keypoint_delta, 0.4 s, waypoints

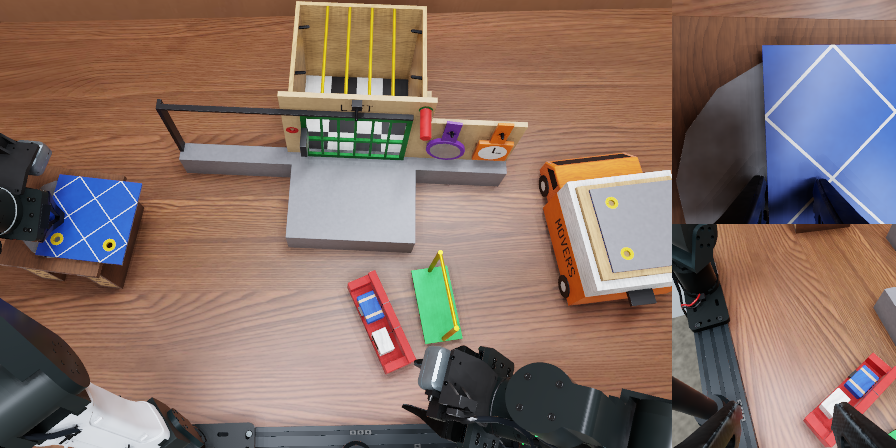R 91 661 39, -75 61 24, 30 0 95, 46. L -409 757 277, 15 95 29, 98 -11 -15, 21. Camera 893, 0 94 33, 100 0 0

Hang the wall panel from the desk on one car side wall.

R457454519506502522493485500 L494471503497502495506502494
